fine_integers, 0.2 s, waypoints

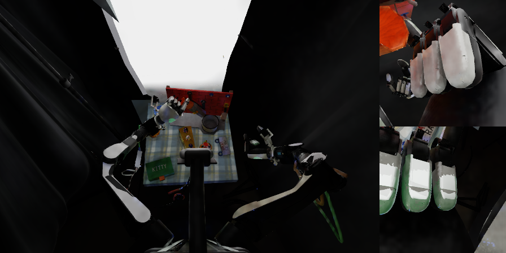R 419 -291 168, 92 -5 -39, 24 -72 65, 58, tips 47 120 71, 59 42 84, 27 85 -5, 45 78 -12, 57 81 -32. L 556 50 236, 45 -81 -38, -18 -50 85, 39, tips 36 -106 74, 40 -43 81, 18 -76 6, 34 -76 -8, 48 -75 -21. Camera -30 3 1076, 47 2 -88, 1 -100 -1
41889,-29107,16828,21469,8230,13920,5829,4749,12022,7076,5885,4194,8393,2712,8493,-453,4508,7816,-1207,5668,8052,-3170,55579,5018,23576,20055,998,5939,3929,3644,-10555,7369,4003,-4309,8112,1843,-7605,553,3363,-7556,-785,4846,-7530,-2112

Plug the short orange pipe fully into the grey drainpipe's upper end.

41891,-29108,16819,21465,8232,13911,6267,4759,11955,7073,5891,4282,8373,2713,8494,-451,4508,7816,-1207,5668,8052,-3170,55435,4428,22603,20276,967,5808,0,3644,-10572,7370,4002,-4292,8117,1841,-7604,550,3363,-7556,-785,4848,-7531,-2109
